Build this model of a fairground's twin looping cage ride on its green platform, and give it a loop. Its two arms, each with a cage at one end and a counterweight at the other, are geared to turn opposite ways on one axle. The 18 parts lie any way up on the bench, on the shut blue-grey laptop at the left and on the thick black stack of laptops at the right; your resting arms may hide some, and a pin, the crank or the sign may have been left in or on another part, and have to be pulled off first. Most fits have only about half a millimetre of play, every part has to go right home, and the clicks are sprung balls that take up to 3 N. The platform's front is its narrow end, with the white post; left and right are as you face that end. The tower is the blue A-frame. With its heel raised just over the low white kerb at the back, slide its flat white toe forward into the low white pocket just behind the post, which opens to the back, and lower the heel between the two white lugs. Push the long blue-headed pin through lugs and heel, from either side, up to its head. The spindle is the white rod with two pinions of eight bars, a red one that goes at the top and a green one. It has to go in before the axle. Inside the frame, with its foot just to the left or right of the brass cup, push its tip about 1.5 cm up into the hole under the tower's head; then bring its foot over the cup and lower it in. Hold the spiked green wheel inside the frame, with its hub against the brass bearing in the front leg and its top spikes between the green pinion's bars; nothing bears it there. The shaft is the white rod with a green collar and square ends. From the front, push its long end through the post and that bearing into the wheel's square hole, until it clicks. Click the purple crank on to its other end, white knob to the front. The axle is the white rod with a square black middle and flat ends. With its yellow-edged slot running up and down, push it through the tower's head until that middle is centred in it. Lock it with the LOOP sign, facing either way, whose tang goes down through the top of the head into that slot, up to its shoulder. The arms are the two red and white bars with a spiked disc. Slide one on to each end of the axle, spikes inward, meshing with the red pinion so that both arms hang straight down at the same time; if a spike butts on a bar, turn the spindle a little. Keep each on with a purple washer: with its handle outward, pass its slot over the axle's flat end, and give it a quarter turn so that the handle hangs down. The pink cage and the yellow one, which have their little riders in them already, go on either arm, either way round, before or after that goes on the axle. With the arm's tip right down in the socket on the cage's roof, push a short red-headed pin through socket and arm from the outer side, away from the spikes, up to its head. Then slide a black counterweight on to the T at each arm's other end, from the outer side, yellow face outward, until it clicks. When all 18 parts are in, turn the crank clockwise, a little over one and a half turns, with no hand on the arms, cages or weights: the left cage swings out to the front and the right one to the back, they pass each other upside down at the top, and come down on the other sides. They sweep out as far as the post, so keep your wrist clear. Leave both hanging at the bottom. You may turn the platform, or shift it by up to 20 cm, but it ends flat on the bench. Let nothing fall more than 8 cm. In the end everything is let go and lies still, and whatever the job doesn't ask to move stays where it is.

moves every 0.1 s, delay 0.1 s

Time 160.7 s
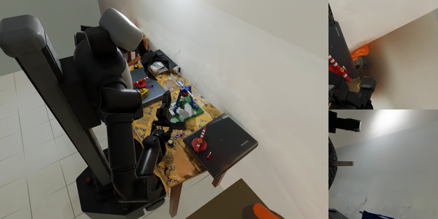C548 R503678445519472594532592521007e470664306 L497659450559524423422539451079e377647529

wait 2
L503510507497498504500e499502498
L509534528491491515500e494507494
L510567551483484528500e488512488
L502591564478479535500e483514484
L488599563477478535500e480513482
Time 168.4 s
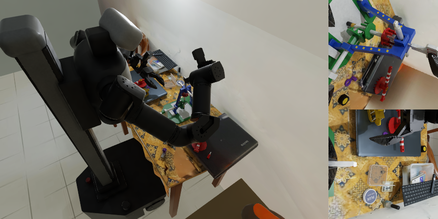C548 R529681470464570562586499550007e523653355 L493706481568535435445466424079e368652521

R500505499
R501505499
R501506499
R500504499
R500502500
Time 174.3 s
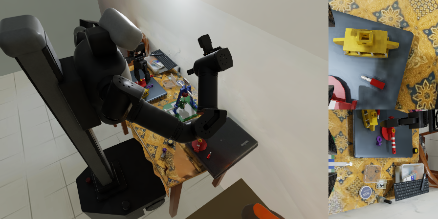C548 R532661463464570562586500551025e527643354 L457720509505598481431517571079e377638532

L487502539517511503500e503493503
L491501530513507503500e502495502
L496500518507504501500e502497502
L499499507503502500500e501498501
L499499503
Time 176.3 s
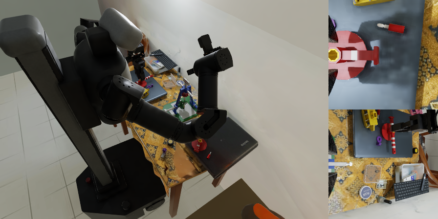C548 R532661463464570562586500551025e527643354 L453724522500600499440501580036e378637533

L501504499
L501504499
L500504499
L501504500
L501504499
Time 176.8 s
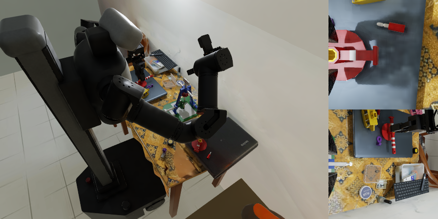C548 R532661463464570562586500551025e527643354 L453726522500600499440501580036e378639533

L501503499
hold
hold
hold
hold
L500500500500500500464
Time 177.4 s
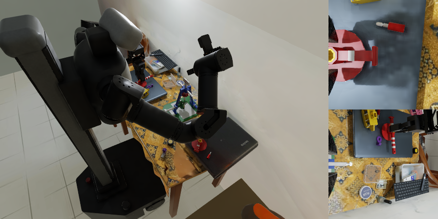C548 R532661463464570562586500551025e527643354 L453727522500600499440501580036e378640532

L500500500500500500464
L500500500500500500474
L500500500500500500477
L500500500500500500477
L500500500500500500477
L500476500
L500452500
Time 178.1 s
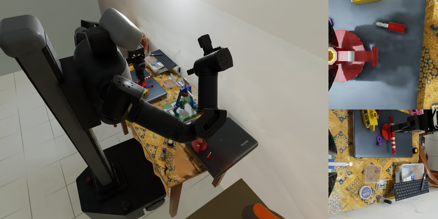C548 R532661463464570562586500551025e527643354 L452724521499600497439502579024e377638533

L502441504
L501442503
L502465502
L503489501
hold
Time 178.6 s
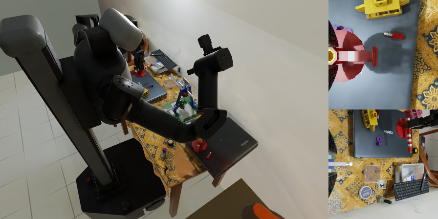C548 R532661463464570562586500551025e527643354 L453703522500600499440501580024e376632533

hold
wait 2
L503501498497496500490e500502500
L510503494489486499490e498512496
L521505490478473497490e497528491
L535506485468463496490e499542485
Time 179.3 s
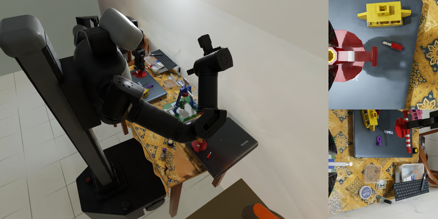C548 R532661463464570562586500551025e527643354 L457704519503598483425514565024e377639531

L549504481458457496490e507552481
L561501478451457498490e518558478
L570498476445460501490e531560475
L576493471443467503490e543556474
L577491468445475506490e551548474
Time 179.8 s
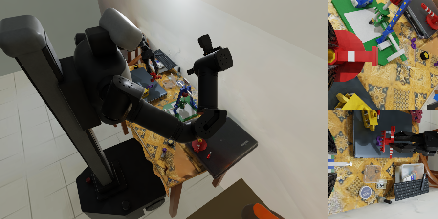C548 R532661463464570562586500551025e527643354 L484703509536560428407533482024e384661522

L572488465450484507490e555537476
L562486465458492507490e552526479
L548487469468497506490e543516483
L530491480481499504490e528508490
L513496492493500501490e512503496
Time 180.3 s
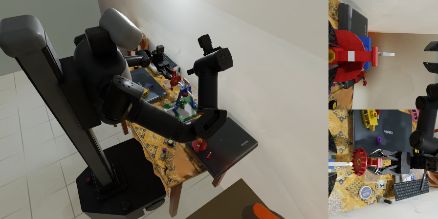C548 R532661463464570562586500551025e527643354 L515697492549501413413491451024e406677511

L504498500
hold
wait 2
L501499498
L502499497
L502499496
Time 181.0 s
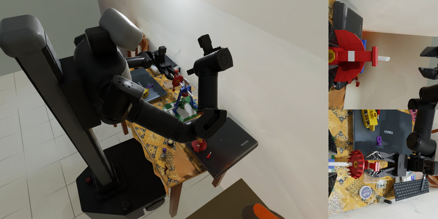C548 R532661463464570562586500551025e527643354 L516697491550500413414491451024e408678511

L502499496
L502500496
L502500496
L501500497
L501500497
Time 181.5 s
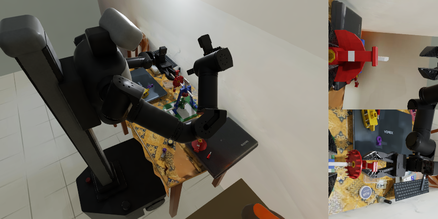C548 R532661463464570562586500551025e527643354 L517696490550500413413491451024e409678510

L502501497
L502501496
L502500496
L502500496
L502500495
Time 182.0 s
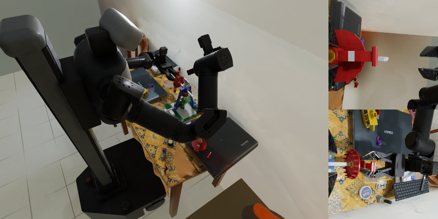C548 R532661463464570562586500551025e527643354 L518696489550500413414491451024e409678510

L502500495
L502500496
L502501496
L502501496
L502500496
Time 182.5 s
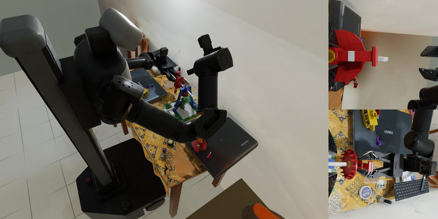C548 R532661463464570562586500551025e527643354 L519696487550500413414491451024e409679509

L502500496
L502500496
L502500496
L502500496
L503500496
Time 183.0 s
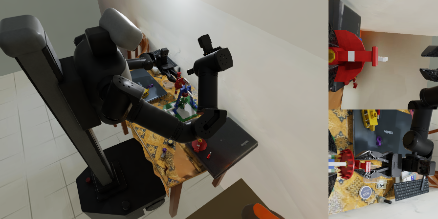C548 R532661463464570562586500551025e527643354 L520696485550500413414491451024e410679509

L503500496
L503500496
L502500496
L502499496
L502499496
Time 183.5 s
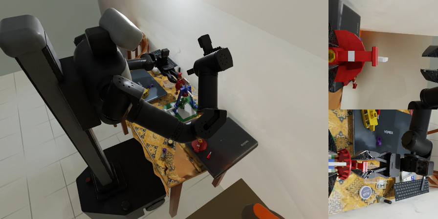C548 R532661463464570562586500551025e527643354 L521696483550500413414491451024e410680508

L502500496
L502500495
L502500495
L502500496
L502500496
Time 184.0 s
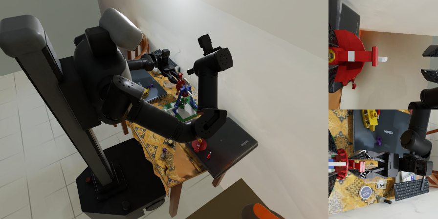C548 R532661463464570562586500551025e527643354 L522696481550500413414491451024e410680508

L503500496
L503500496
L502500496
L502500496
L502500496
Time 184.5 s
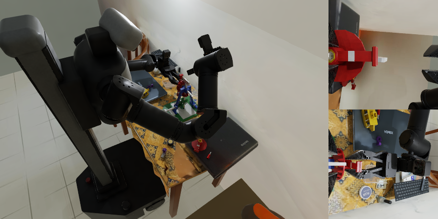C548 R532661463464570562586500551025e527643354 L523696480550500413414491451024e411680507

L502500496
L502499496
L503499496
L503500496
L503500496
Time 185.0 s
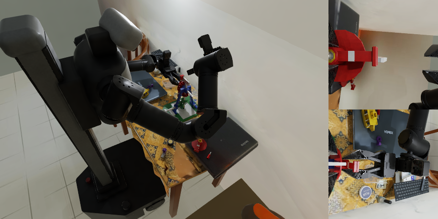C548 R532661463464570562586500551025e527643354 L524697478550500413413491451024e411681507

L502500497
L501500498
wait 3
L501500499501500500519
L500500499501500500519
L500500499500500500517
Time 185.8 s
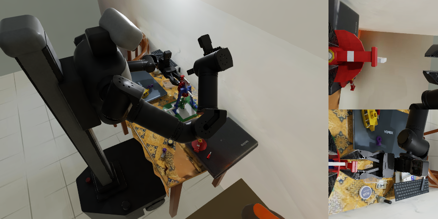C548 R532661463464570562586500551025e527643354 L525696477550501413413492451035e412681506

L500501501500500501507
hold
hold
hold
hold
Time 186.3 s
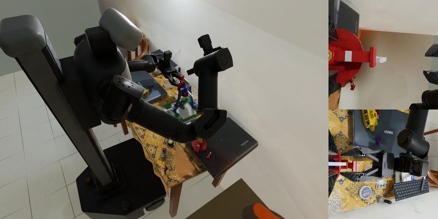C548 R532661463464570562586500551025e527643354 L525696477549501413413491451041e411680507

L493481513
L486461525
L483451532
L483453530
L489473518
L496492507
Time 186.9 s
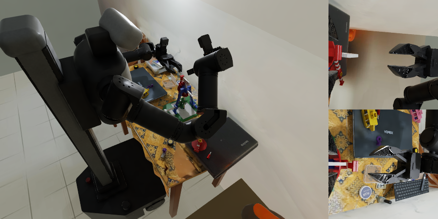C548 R532661463464570562586500551025e527643354 L518676489550501413414492450041e405675515

L499501499
hold
hold
L499502500
L499502500
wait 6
R506504498500502498500e499502496
R523514491501506494500e495507486
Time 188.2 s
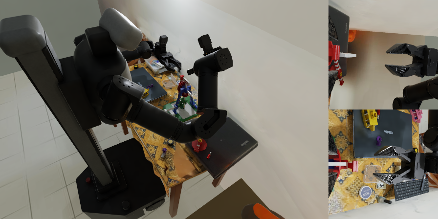C548 R533661463465570562587499550025e526644351 L518677489550501413414491451041e405674516

R544527479501510488500e490512472
R561539464499514482500e484514459
R569545449497515476500e478512450
R569545435494513471500e473507444
R563540425490510468500e469500442
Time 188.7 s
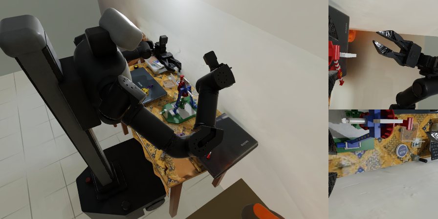C548 R565678444509576564588464531025e518646333 L518677489550501413414491451041e405674516

R551531423487505467500e468491444
R536522429485499467500e468482449
R520515440483493469500e471474455
R504511456482488473500e476468464
R492508471484485478500e482467473
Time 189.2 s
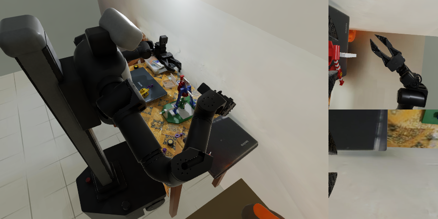C548 R583685412552571547552429548025e505638310 L518677489550501413414491451041e405674516

R485508483486484483500e487470481
R484508491489487488500e492476488
R488507496493492494500e496486494
R494504499497497498500e499495498
R499501500
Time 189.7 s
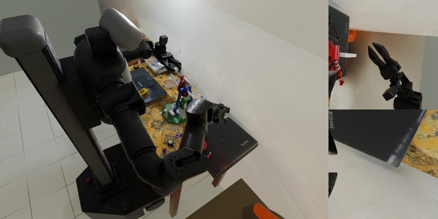C548 R578688407557568547527431567025e500628302 L518677489550501413414491451041e405674516

hold
hold
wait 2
R501499498499498498500e499495499
R504496493495493493500e498484496
R506493487489487486500e497469495
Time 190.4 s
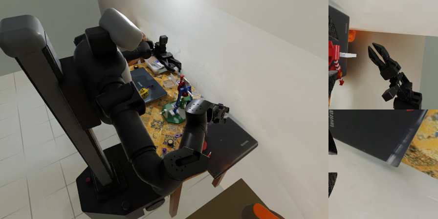C548 R578687407558566548520432570025e500622302 L518677489550501413414491451041e405674516

R502495485483480482500e498456497
R491501488477471482500e501446503
R476515493472463485500e508440513
R462530493468458490500e514439525
R451542488466455496500e520444536
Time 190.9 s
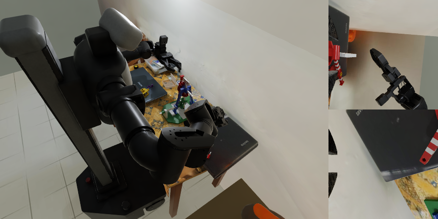C548 R570690403548571552457468584025e502599307 L518677489550501413414491451041e405674516

R447547480466456501500e524452544
R449546471467460505500e525463548
R455539468471466507500e523475546
R468528472478474506500e518485538
R481517482487484504500e512492524
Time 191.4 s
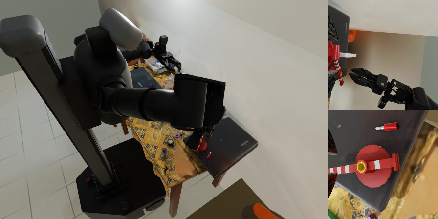C548 R546710389513595527411499545025e511581325 L518677489550501413414491451041e405674516

R492507493495494502500e505498510
R498502499
hold
hold
hold
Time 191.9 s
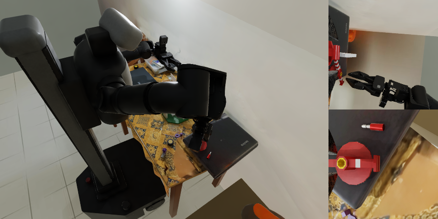C548 R544712387510597524409500540025e514580330 L518677489550501413414491451041e405674516

hold
R500504500500500500515
R501508500500501500515
R501508500500501499511
R501508501
R500508502
